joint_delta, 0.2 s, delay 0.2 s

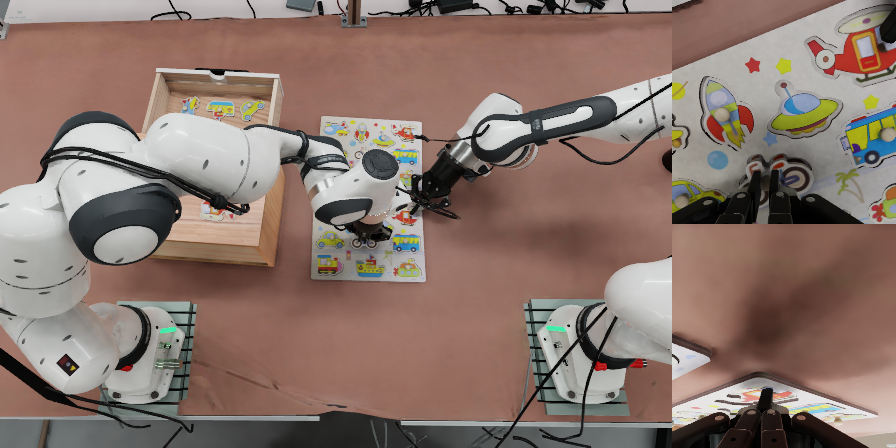R joints -33 60 57 -128 -6 142 69, 323 -153 17, -54 54 -64, -71 -70 1, 0. L joints -42 35 -22 -112 13 138 -49, 244 -13 30, -11 4 -99, -39 -92 0, 12. Camera -52 39 1041, 31 2 -95, 0 -100 -2

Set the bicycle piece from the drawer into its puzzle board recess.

R526527477526494512494500 L495512506503505508498488
